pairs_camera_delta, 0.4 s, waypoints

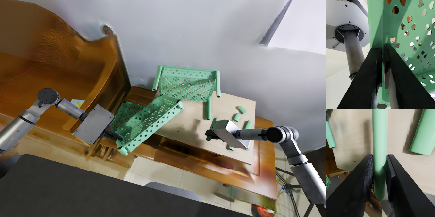R 228 125 755, -43 14 89, 75 61 26, 16. L -193 133 675, 70 59 40, 61 -79 8, 3. Base. Head 14 57. Camera 1003, -2 -55 -83

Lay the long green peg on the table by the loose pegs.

R: position x=+0 y=+0 z=+0 rotation rx=+0.1 ry=-0.1 rz=+0.0 grip=-3 | L: position x=-127 y=-43 z=+70 rotation rx=+7.7 ry=-27.4 rz=-3.0 grip=-3 | base forward=+0 left=+0 turn_left=+0.0 | head pan=-0.1 tilt=-0.2
